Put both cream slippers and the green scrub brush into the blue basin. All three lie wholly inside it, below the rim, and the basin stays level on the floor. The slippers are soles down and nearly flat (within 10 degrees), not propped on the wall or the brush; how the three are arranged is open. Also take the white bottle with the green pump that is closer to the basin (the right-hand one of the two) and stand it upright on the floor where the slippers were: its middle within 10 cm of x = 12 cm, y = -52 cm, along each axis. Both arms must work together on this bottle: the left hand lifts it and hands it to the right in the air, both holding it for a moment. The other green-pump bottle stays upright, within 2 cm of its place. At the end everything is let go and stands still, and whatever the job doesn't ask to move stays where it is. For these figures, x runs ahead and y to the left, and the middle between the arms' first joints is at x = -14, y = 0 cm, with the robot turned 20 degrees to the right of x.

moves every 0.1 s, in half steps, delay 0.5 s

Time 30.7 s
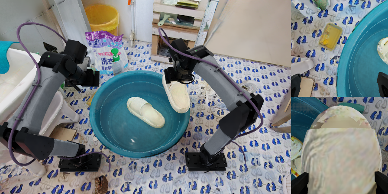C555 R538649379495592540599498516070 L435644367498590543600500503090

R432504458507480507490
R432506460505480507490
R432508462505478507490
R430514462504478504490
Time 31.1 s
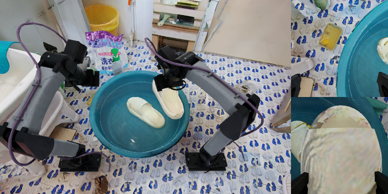C555 R524652370489592538595498532070 L435644367498590543600500503090

R428524462502478504490
R426532463502476502490
R426534463502476502490
R424534463502474502490
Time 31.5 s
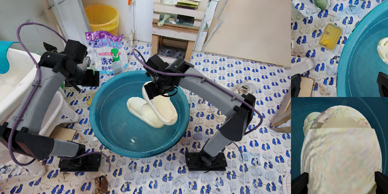C555 R514654363483591537590499544070 L435644367498590543600500503090

R424534463502474504490
R423538465502474504490
R425542465500474504490
R427550468500474504490
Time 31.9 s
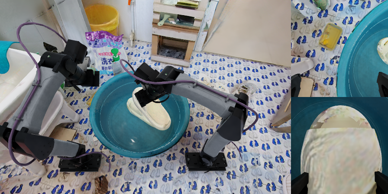C555 R501658355477591535582499557070 L435644367498590543600500503090

R429556468499474506490
R438566475499478506490
R441570483499480506490
R454576497499486506490
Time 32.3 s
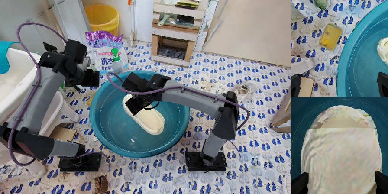C555 R490664349473591532574498567070 L435644367498590543600500503090

R463572504499492508490
R475552505501494508490
R479540506501496510490
R481532508501498510490
